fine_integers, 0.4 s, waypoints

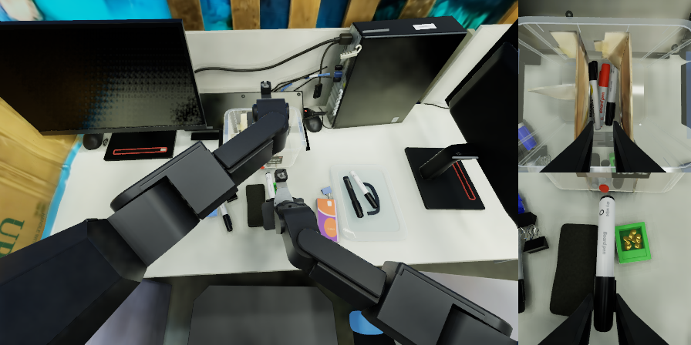R 455 -21 62, 50 18 -84, 18 -98 -10, 23. L 650 7 144, 44 4 -90, 7 -100 0, 19. Base. Camera 220 22 653, 50 0 -86, 1 -100 0
45452,-2067,6211,-28751,-2281,-8095,2295,65031,749,14395,-30367,-1124,-7093,1938,0,0,0

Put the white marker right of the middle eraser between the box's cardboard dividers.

45249,-2640,8482,-29148,-2065,-8437,1869,61739,3660,16579,-30120,-522,-9024,5894,0,0,-6
